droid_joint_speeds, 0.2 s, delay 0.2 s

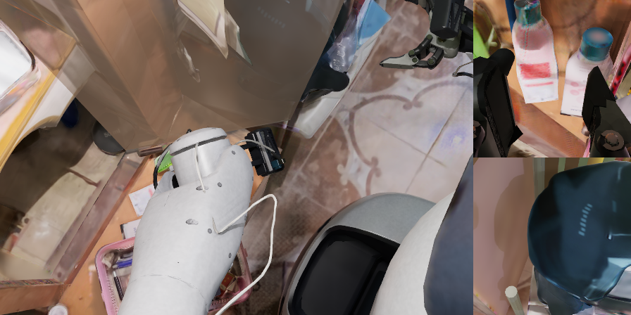R joints -145 -83 129 -131 -65 -37 -1, 251 -351 158, 93 25 -28, 27 -96 3, 121. L joints -25 -88 41 -90 28 -36 -33, 384 3 91, 10 -2 -99, -75 66 -9, 38. Camera 280 82 1078, 8 -15 -99, -88 -48 0

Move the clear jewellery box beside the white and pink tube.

[0.00, 0.00, 0.00, 0.00, 0.00, 0.00, 0.00, 0.00, 0.07, 0.57, 0.03, -0.03, -0.37, 0.13, -0.15, 0.61]
